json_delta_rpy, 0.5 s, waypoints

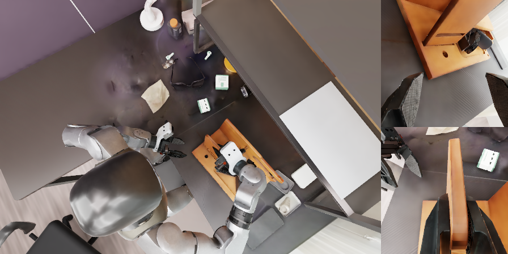R 257 -12 156, -19 79 -59, 98 19 -6, 9. L 161 48 77, 70 -62 -36, -28 -70 65, 61. Camera 157 -12 875, 8 14 -99, 86 -50 0

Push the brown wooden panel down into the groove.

{"right": {"position": {"x": -1.1, "y": -2.1, "z": -1.4}, "rotation": {"roll": 2.2, "pitch": 0.3, "yaw": -0.7}, "grip": 0.00}, "left": {"position": {"x": 0.8, "y": 0.2, "z": -0.1}, "rotation": {"roll": 0.1, "pitch": -0.1, "yaw": 0.0}, "grip": 0.76}}
